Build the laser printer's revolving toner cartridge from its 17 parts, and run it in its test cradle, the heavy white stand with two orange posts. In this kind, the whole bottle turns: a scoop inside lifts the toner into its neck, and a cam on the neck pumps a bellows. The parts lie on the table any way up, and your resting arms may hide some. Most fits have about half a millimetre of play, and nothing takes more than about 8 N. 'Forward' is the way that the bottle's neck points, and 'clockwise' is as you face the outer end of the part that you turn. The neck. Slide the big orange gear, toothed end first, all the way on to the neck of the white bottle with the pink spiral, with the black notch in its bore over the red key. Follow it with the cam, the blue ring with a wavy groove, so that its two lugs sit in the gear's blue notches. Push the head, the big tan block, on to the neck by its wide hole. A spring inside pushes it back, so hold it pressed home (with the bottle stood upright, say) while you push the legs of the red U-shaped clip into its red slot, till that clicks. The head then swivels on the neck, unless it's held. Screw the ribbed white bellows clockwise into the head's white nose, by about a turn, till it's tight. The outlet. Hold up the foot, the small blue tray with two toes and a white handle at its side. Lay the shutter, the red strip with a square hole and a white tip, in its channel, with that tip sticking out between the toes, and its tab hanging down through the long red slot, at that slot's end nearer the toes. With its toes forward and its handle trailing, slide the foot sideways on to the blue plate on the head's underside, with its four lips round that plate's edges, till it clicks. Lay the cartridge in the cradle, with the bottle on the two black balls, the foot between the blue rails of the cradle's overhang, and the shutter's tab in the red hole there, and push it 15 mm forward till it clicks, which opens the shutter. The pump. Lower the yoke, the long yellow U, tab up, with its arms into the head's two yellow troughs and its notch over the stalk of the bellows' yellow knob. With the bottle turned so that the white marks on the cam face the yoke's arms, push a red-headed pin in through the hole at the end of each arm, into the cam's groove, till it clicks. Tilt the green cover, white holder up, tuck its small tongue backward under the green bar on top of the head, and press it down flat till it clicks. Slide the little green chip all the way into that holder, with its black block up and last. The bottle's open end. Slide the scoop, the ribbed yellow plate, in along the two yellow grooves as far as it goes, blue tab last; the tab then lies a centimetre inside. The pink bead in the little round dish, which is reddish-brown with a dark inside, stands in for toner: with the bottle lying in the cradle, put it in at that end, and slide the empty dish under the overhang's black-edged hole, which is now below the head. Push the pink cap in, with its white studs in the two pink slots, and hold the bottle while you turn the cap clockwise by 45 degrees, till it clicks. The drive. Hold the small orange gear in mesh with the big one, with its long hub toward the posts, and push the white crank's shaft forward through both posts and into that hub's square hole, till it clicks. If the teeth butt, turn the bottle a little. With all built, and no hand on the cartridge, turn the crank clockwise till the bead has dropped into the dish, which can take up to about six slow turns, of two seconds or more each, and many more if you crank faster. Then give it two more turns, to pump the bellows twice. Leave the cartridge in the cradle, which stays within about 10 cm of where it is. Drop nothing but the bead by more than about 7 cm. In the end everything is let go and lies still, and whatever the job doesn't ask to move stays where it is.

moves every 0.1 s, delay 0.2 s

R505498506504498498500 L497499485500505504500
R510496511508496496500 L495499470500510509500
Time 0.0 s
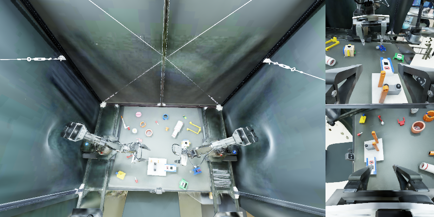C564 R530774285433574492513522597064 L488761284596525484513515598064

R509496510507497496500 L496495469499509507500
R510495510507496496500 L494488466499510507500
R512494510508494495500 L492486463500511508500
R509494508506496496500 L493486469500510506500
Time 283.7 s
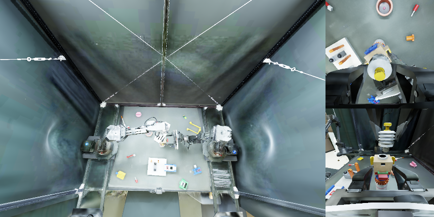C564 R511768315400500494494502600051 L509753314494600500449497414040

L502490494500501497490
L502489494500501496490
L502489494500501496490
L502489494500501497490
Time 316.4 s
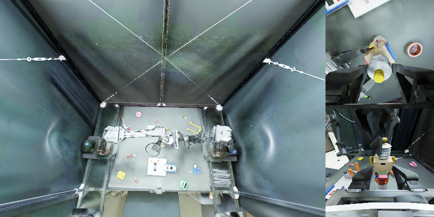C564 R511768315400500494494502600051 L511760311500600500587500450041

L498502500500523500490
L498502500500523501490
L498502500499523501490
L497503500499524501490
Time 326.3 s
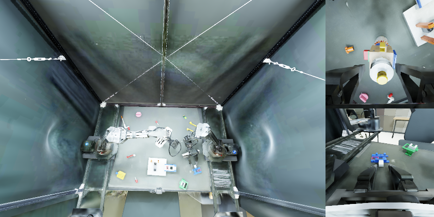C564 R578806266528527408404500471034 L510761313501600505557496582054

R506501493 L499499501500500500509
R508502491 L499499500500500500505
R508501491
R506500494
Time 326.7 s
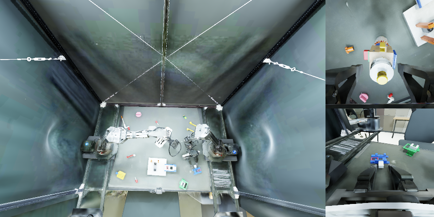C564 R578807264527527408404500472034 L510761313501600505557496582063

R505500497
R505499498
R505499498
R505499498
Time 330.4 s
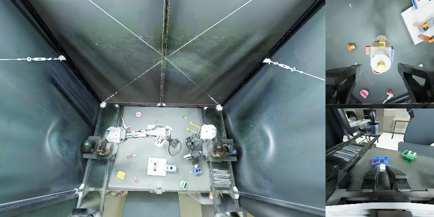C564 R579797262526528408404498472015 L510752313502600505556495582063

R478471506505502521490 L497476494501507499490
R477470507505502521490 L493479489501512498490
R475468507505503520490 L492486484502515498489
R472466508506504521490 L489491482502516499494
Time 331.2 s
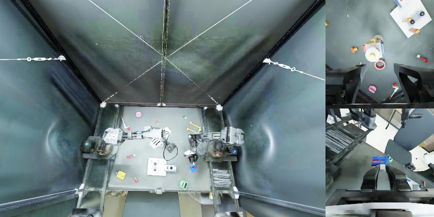C564 R569777265508547412413461471015 L506739307505600506571493570048

R474469508503505514490 L494506489502512502500
R473465509503505514490 L493507488502513503500
R474466509502505513490 L494507490502511503500
R473465509501505512490 L493508489502512503493
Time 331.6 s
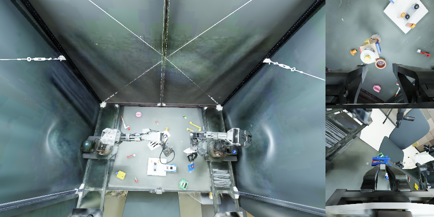C564 R564767267497551414419449472015 L503741304503600508580493560044

R472463509501505512490 L493509489502513503493
R474465509501505511490 L494509490501512503500
R474464510501505510490 L493510490501512503500
R473462511500506510490 L492511490502512504500
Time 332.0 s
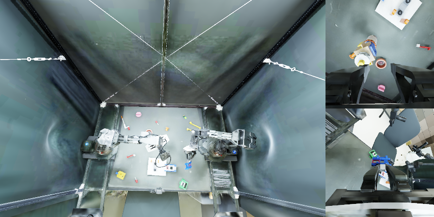C564 R558756270487552416426439473015 L501743300501600509588495548038

R475465511500506509490 L493510490502511504500
R474464512499506508490 L493511490502512504494
R472462512499506508490 L492512490502513504494
R473464512499505507490 L493511491502512503500
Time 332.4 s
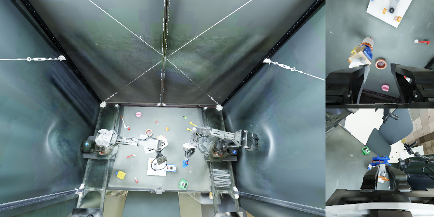C564 R552746273478552417430432476015 L498746297498599511593498536036

R472465513498505506490 L493511491502512504500
R470464515498506505490 L492513490502513505500
R471468515498506505490 L492512492501511504500
R469468517497506505490 L492513491502512504494
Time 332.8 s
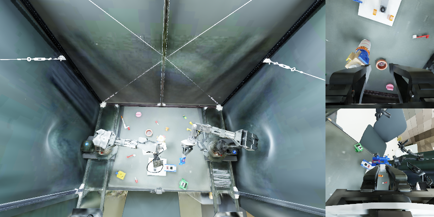C564 R545735276471550418434428480015 L495749294496599513598501522032

R467469519496506504490 L491514492502512504494
R468471518497506503490 L492513492502512504500
R467474519497506503490 L491514492502512505500
R464475521496506502490 L490515492502513505500
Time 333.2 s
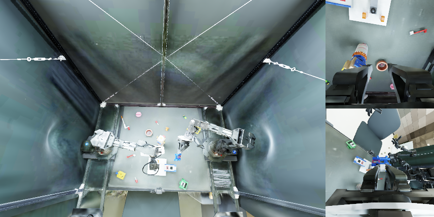C564 R536726281465547419435426486015 L492753291494599515600504509027

R466478521496505502490 L491514493501511505500
R465481522495505501490 L491514493501512505500
R463484523495505501490 L490515493502512505500
R466486523495505501490 L491514493502512505500
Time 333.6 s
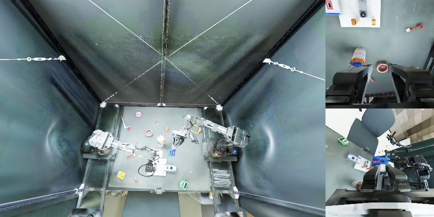C564 R526720287461544419434426492015 L488757289492598517599509496027

R465491524495505500490 L490515493502512505500
R463494525494505500490 L489516494502513505500
R467495523495505500490 L490515495502511505500
R467498524495505500490 L490515495502512505500
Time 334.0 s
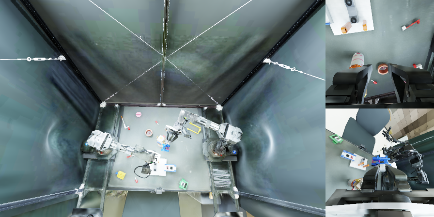C564 R516719295458541419431427499015 L485761287490597520597514482027

R466502525495505499490 L488516495502513506500
R469503523495504499490 L489516495502512506500
R470506522495504500490 L489516495502512506500
R469508522495504500490 L488517495502512506500
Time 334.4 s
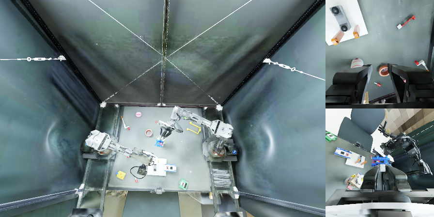C564 R505722303456538418428431506015 L481765285488597523593519470027

R472508521496504500490 L489516496502511505500
R473511520496504500490 L488517497502512506500
R473514521495505499490 L487518497502513506500
R475512519495504500490 L488517497502511506500
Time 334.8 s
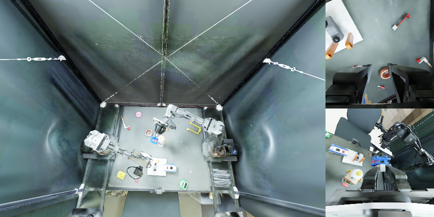C564 R496728309456535418426434512015 L477770283486596526588524458027

R476514518496504500490 L487517497502512506500
R476517517496504500490 L486519498502513507500
R478515515497504500490 L488517498502511506500
R479517516497504500490 L487518499502511506500
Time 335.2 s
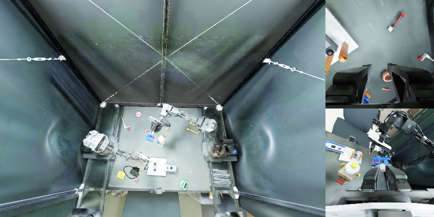C564 R488738315455533417423439518015 L473774282485595529580529447027

R479520515496504500490 L486519499502513507500
R481518513497504501490 L486518499502512507500
R481519512497504501490 L486519499503512507500
R481521511497504501490 L485520501503512507500
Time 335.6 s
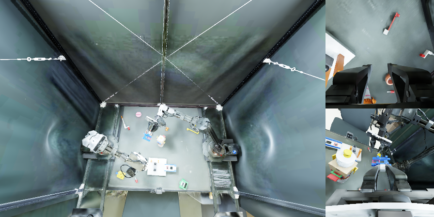C564 R482749319454531417421443522015 L468779282484593531571533438027

R483519509498503501490 L486519501502512507500
R484520507498503502490 L485520501502512507500
R484522506499503502490 L483522502502512508500
R485519505499503502490 L484521502503512507500
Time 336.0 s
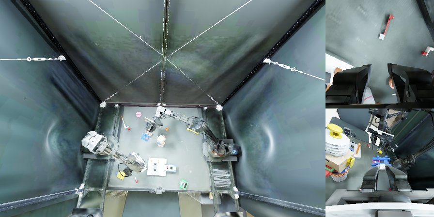C564 R478760321454530417419448526015 L464785282482592535560538430027

R485520502500502503490 L484523503503512507500
R486520499500502503490 L483525503503512508500
R487519498500502503490 L483525504502511508500
R488507497500501503490 L488519504502507506500
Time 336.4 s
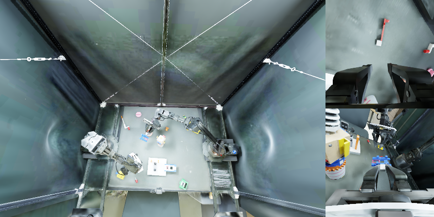C564 R475773323453530417418450529015 L459791282482591538549542423027

R489503496501501504490 L491518504503505505500
R490501495501501504490 L491519504503505505500
R490503494501501504490 L491520503503505506500
R491501494501500503490 L491518503503504506500
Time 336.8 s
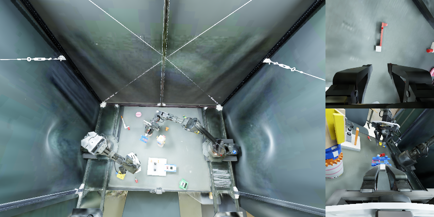C564 R473780322452530417418451530015 L456795283483590539542543420027

R492500495500500503490 L492516503503504505500
R492498497501501503490 L492515503502504505500
R491495497501501504490 L493514503502503505500
R492495497501501504490 L493514504503503505500
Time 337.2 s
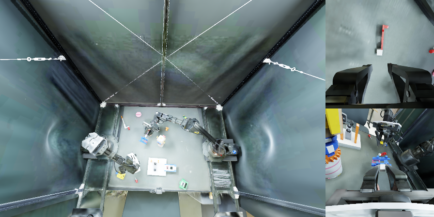C564 R472785321453530417417452530015 L455799283482590540539544419027

R492497496501500504490 L493514504503503505500
R492495496501500504490 L493512504503503505500
R492492497500501503490 L494510503503503504500
R492489498501501504490 L495508503503503504500
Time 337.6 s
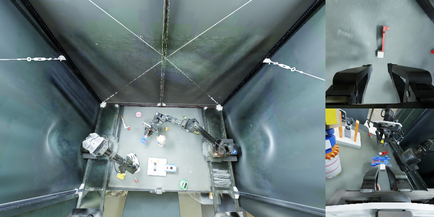C564 R472788320452530417418452530015 L454801283482590540538544419027

R493488499501501504490 L495508503502502504500
R493487499501500504490 L495508503502502504500
R493488498500500504490 L495508504503502504500
R493488499500500504490 L495507504503502504500
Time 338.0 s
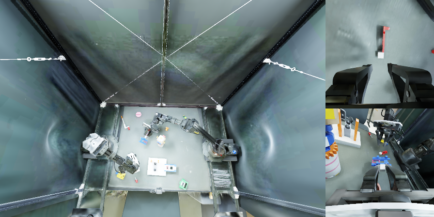C564 R472788320452530418418452530015 L454801283482590540537544418027

R493487499501501504490 L495507504503502504500
R493486499501501504490 L495507503503502504500
R493487499501500504490 L495507503503502504500
R493486499501500504490 L495507503503502504500
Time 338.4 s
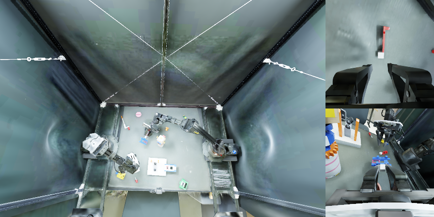C564 R472789320452530417418452530015 L454801283482590540537544418027

R493486499501500504490 L494507504502501504500
R493486499501501504490 L494507504502501504500
R493486499501501504490 L496506503502501504500
R493486499501501504490 L497505503502501503500
R493486499501500504490 L497505502502501503500
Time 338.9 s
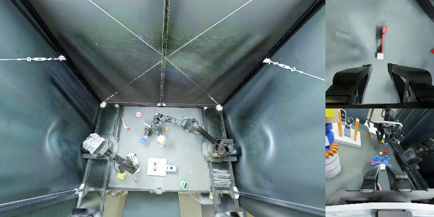C564 R472789320452530418418452530015 L453802283482589541536545418027

R493486499500500504490 L498504502502501503500
R494486498501500504490 L498504502502501503500
R493487499501500504490 L498504502
R493486499501501504490 L498504502
R493486499501501504490 L499504501
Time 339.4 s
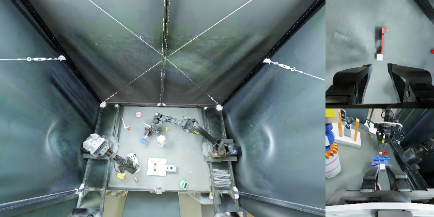C564 R472789320452530417418452530015 L453802283481589542536546419027

R493486499501501504490 L499503501
R493486499501500504490 L498503502
R494486498500500504490 L499504501
R494486499501500504490 L499503501
R493486499501501504490 L499504501
R493486499501501504490 L499503501
R493486499501500504490 L499504501
R494486498501500504490 L499503501
R494486499500500504490 L499503501
R493486499501500504490 L499503501
R493486499501501504490 L499504501
R493486499501501504490 L499503501
R493486499501501504490 L499503501
R493486499501500504490 L499503501
R494486498501500504490 L499504501
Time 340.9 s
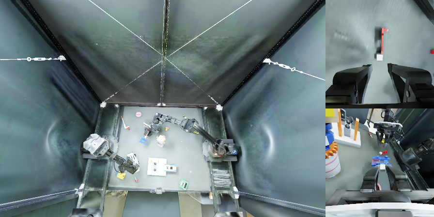C564 R472789320452530418418452530015 L453802284480589542536546419027

R494486499500500504490 L499503501
R493486499501500504490 L499503501
R493486499501501504490 L499503501
R493486499501501504490 L499504501
R493486499501501504490 L499503501
R493486499501500504490 L499503501
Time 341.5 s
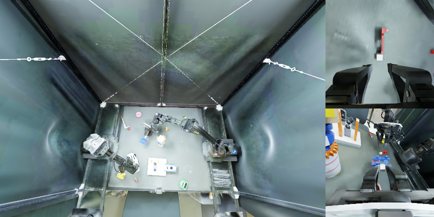C564 R472789320452530417418452530015 L453802284480589542536546419027

R494486498501500504490 L499503501
R494486499500500504490 L499503501
R493486499501500504490 L499503501
R493486499501501504490 L499503501
R493486499501501504490 L499503501
R493486499501501504490 L499503501
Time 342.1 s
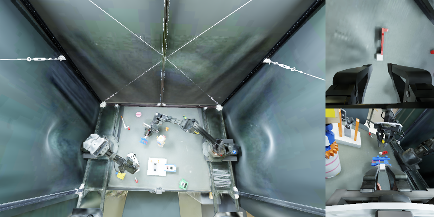C564 R472789320452530417418452530015 L453802284480589542536546419027

R493486499501500504490 L499503501
R494486498500500504490 L499503501
R494486499500500504490 L499503501
R493486499501501504490 L499503501
R493487499501501504490 L499503501
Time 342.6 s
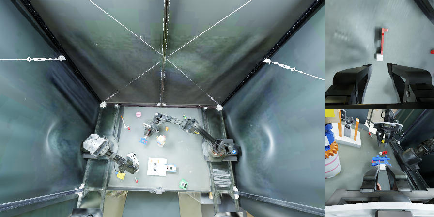C564 R472789320452530417418452530015 L453802284480589542536546419027

R493486499501501504490 L499503501
R493486499501500504490 L499503501
R494486498501500504490 L499503501
R494486499501500504490 L498508504
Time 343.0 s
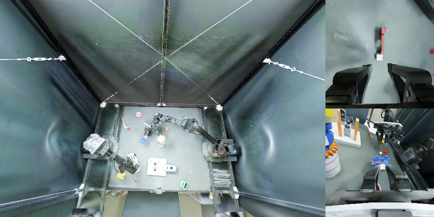C564 R472789320452530418418452530015 L453802284480589542536546419027

R493486499501500504490 L497512506
R493486499501500504490 L496514507
R493487499501501504490 L496511507
R493487499501501504490 L497510507
R493486499501500504490 L496511508
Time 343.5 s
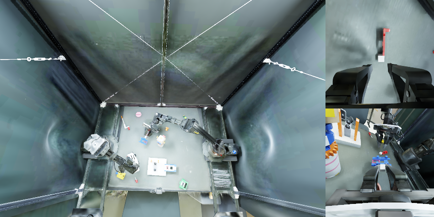C564 R472789320452530417418452530015 L452804284481589542535546418027

R494486498501500504490 L496511509
R494486498500500503490 L496512509
R493486499501500504490 L496511509
R493486499501501504490 L496509507
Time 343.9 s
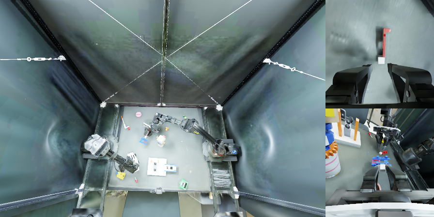C564 R472789320452530418418452530015 L452807285481589542534546418027

R493487499501501504490 L496506506
R493486499501501504490 L496505505
R494486498501500504490 L497505505
R494486498501500504490 L497505505
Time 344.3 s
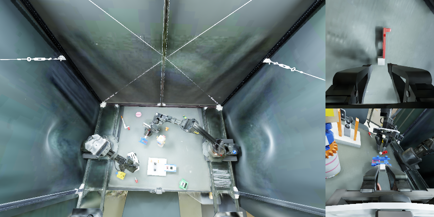C564 R472789320452530418418452530015 L452808286481589542534546418027

R494486498501500504490 L497505505
R494486498501500504490 L496505505
R494486498501500504490 L496505505
R494487499500500503490 L498503504
R495488500 L498502503
R496491501 L498502503
